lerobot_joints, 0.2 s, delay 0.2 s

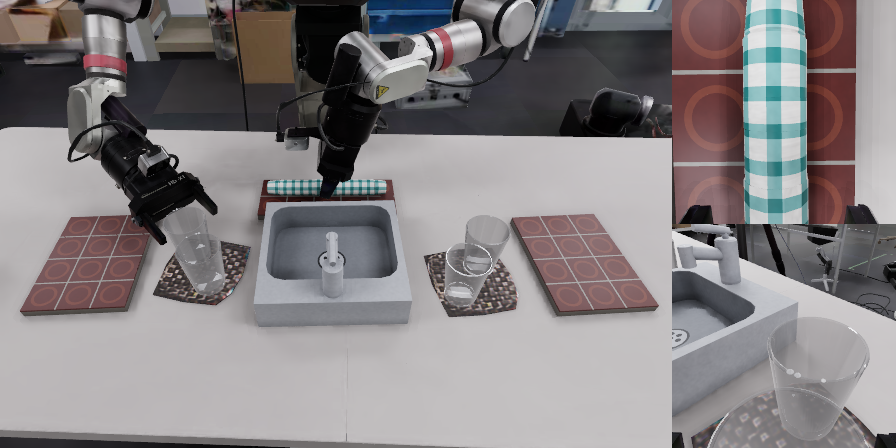R joints -6 -39 24 -61 17 -52 -57, 274 -231 78, 66 71 -26, 73 -68 0, 87. L joints -13 20 -53 -109 13 72 122, 117 2 48, 1 -31 -95, -100 -2 -1, 61. Camera 811 32 600, -72 -1 -69, -2 100 0
{"right_j1.pos": -5.7, "right_j2.pos": -39.3, "right_j3.pos": 24.2, "right_j4.pos": -60.9, "right_j5.pos": 17.4, "right_j6.pos": -51.9, "right_j7.pos": -56.6, "right_grip.pos": 99, "left_j1.pos": -12.6, "left_j2.pos": 20.1, "left_j3.pos": -53.0, "left_j4.pos": -109.3, "left_j5.pos": 12.9, "left_j6.pos": 71.8, "left_j7.pos": 121.8, "left_grip.pos": 70}

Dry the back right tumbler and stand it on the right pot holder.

{"right_j1.pos": 6.1, "right_j2.pos": -49.4, "right_j3.pos": 20.4, "right_j4.pos": -83.6, "right_j5.pos": 15.1, "right_j6.pos": -43.6, "right_j7.pos": -52.2, "right_grip.pos": 100, "left_j1.pos": -10.6, "left_j2.pos": 27.7, "left_j3.pos": -47.5, "left_j4.pos": -124.9, "left_j5.pos": 21.5, "left_j6.pos": 76.5, "left_j7.pos": 122.8, "left_grip.pos": 100}
